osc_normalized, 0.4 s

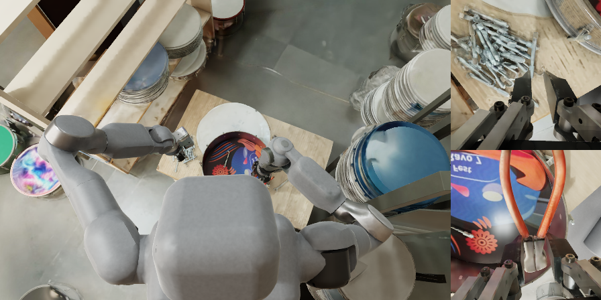R 304 -117 141, -9 23 -97, -92 -38 -1, 26. L 430 177 96, 11 -18 -98, -85 -53 0, 15. Camera -1 -15 1415, 33 1 -95, -2 -100 -2

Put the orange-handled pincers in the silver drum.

[0.023, 0.146, 0.004, 0.002, -0.010, 0.085, 1.00, 0.006, -0.005, -0.088, 0.014, 0.009, -0.045, 0.63]
